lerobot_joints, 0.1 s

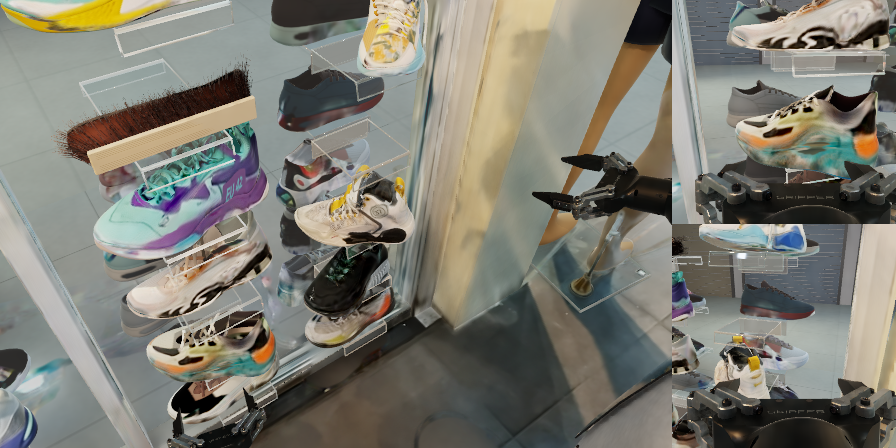R joints -95 63 71 135 39 -35 -25, 419 -323 761, 92 27 -27, 29 -96 1, 103. L joints 68 -57 -10 -88 -31 -5 -3, 546 230 458, 93 -24 -28, -25 -97 1, 103. Camera 71 306 1294, 59 -40 -70, -56 -83 0
{"right_j1.pos": -95.1, "right_j2.pos": 62.7, "right_j3.pos": 71.1, "right_j4.pos": 134.8, "right_j5.pos": 38.5, "right_j6.pos": -34.8, "right_j7.pos": -25.3, "right_grip.pos": 100, "left_j1.pos": 67.6, "left_j2.pos": -57.0, "left_j3.pos": -10.2, "left_j4.pos": -88.4, "left_j5.pos": -30.8, "left_j6.pos": -4.7, "left_j7.pos": -2.5, "left_grip.pos": 100}

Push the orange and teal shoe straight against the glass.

{"right_j1.pos": -95.1, "right_j2.pos": 62.7, "right_j3.pos": 71.1, "right_j4.pos": 134.8, "right_j5.pos": 38.5, "right_j6.pos": -34.8, "right_j7.pos": -25.3, "right_grip.pos": 100, "left_j1.pos": 66.6, "left_j2.pos": -59.4, "left_j3.pos": -9.5, "left_j4.pos": -86.2, "left_j5.pos": -29.3, "left_j6.pos": -4.9, "left_j7.pos": -5.4, "left_grip.pos": 100}
